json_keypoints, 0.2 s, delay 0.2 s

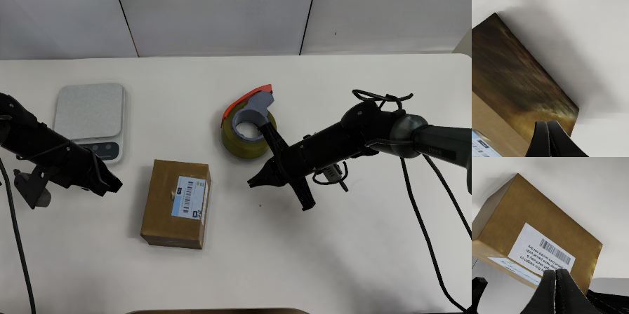R 270 -10 107, -10 73 -68, -79 -47 -39, 0. L 263 249 114, -10 -51 -86, 66 61 -44, 0. Camera 9 31 772, 42 -1 -91, -1 -100 0
{"right": {"points": [282.2, -96.8, 189.0, 278.2, -5.0, 111.1, 262.4, -14.5, 103.4]}, "left": {"points": [275.7, 309.9, 216.3, 269.9, 255.4, 109.1, 256.7, 243.2, 118.0]}}

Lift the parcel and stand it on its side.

{"right": {"points": [290.3, -79.0, 176.5, 284.3, 15.8, 102.5, 267.8, 7.0, 95.3]}, "left": {"points": [288.2, 310.4, 206.1, 281.6, 249.6, 102.4, 270.6, 235.9, 113.1]}}
